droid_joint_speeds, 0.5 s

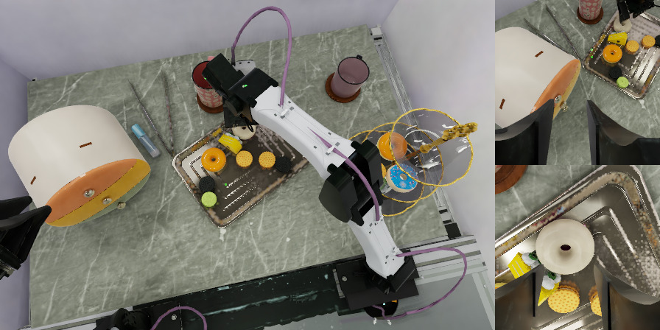R joints 32 140 129 -62 16 36, 456 -54 68, 39 -9 -92, -13 -99 4, 53. L joints 25 63 91 -69 51 35, 251 294 375, 76 -49 -42, -54 -84 0, 34. Camera 148 3 761, 25 -5 -97, -20 -98 0

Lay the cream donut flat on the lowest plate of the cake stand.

[0.00, 0.01, 0.00, 0.00, 0.01, 0.01, 0.39, 0.00, 0.00, 0.00, 0.00, 0.00, 0.00, 0.60]
